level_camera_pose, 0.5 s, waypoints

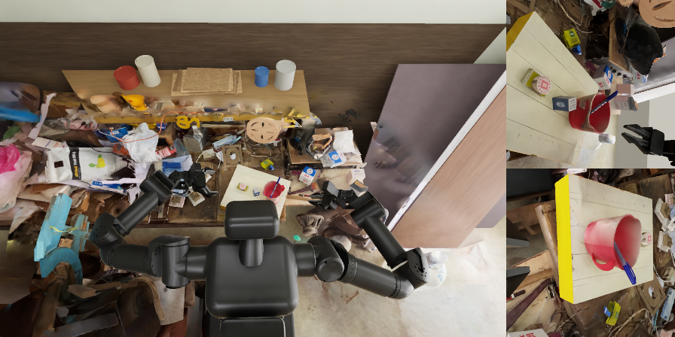R 305 1184 492, -65 70 29, 36 -4 93, 20. L -146 1148 560, 87 47 17, 20 0 -98, 106. Camera 1321, 1 87 49, 100 -2 0
R576796373435570529536496593020 L463787390587547517520500402106

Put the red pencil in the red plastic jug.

R591818386454587516523494597020 L463787390587547517520500402107
